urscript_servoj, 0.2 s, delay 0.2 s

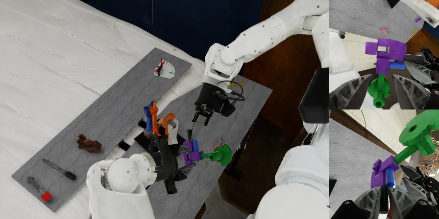R joints 12 -33 -25 -120 -33 -36 1, 302 29 344, -11 83 -55, -32 50 81, 14. L joints 26 -16 -21 -113 138 31 73, 265 96 353, -31 -81 -49, 63 -57 54, 33. Camera 108 450 1038, 36 -52 -78, -82 -57 0
servoj([0.2180, -0.5683, -0.4353, -2.1023, -0.5734, -0.6335, 0.0237]) # right
rq_move(211) # right
servoj([0.4599, -0.2728, -0.3594, -1.9698, 2.4145, 0.5349, 1.2732]) # left
rq_move(151) # left

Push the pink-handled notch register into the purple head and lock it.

servoj([0.2543, -0.4097, -0.4718, -2.1705, -0.4851, -0.6074, 0.1193]) # right
rq_move(255) # right
servoj([0.5060, -0.2610, -0.2912, -1.9657, 2.2715, 0.2117, 1.2039]) # left
rq_move(150) # left
